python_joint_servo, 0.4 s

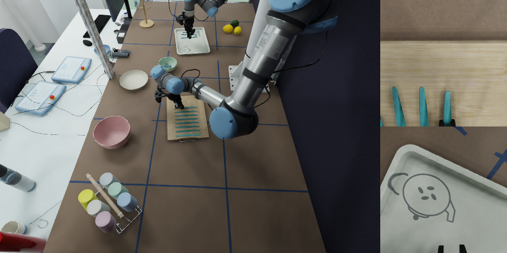R joints 44 -83 108 -78 118 22, 431 -397 84, 0 -1 -100, 56 -83 0, 22. L joints -46 -119 -84 -90 -138 -52, 452 303 32, -37 -4 -93, 11 -99 0, 9. Camera 375 1115 994, 2 -57 -82, -100 -3 0
right.servo_j([0.767, -1.449, 1.877, -1.370, 2.063, 0.380])
right.gripper.move(0.022)
left.servo_j([-0.794, -2.070, -1.462, -1.563, -2.413, -0.910])
left.gripper.move(0.009)

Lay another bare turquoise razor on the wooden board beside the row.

right.servo_j([0.768, -1.744, 1.875, -1.074, 2.062, 0.796])
left.gripper.move(0.000)
